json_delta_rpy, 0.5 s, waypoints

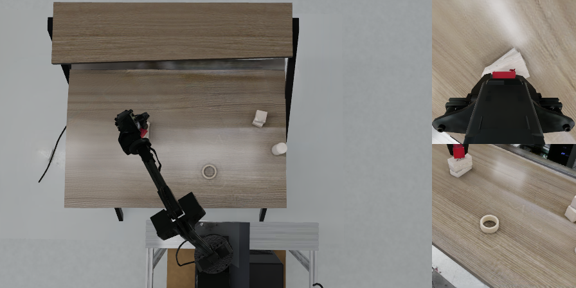R 329 208 73, -1 1 -100, 80 -60 -1, 28. Camera 214 -6 1150, 7 0 -100, 1 -100 0

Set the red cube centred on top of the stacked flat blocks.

{"arm": {"position": {"x": 2.9, "y": 0.1, "z": -8.6}, "rotation": {"roll": -0.3, "pitch": 0.2, "yaw": 0.2}, "grip": 0.00}}
